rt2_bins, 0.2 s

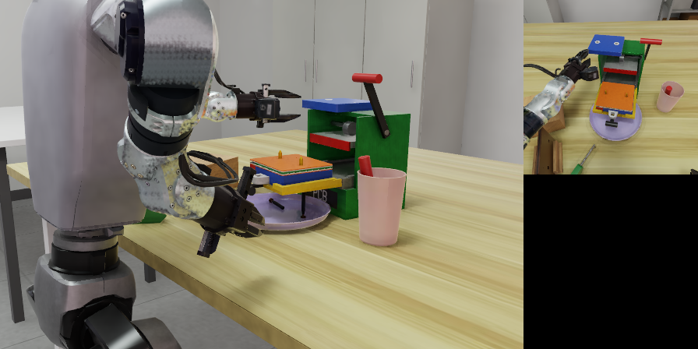R 128 -176 75, 84 23 -50, -48 -14 -87, 8. L 458 115 190, 94 -34 -3, 3 1 100, 33. Camera -265 -676 291, 61 76 -22, 78 -62 0

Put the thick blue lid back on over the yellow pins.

0 128 128 128 128 128 128 232 128 129 128 128 128 128 153
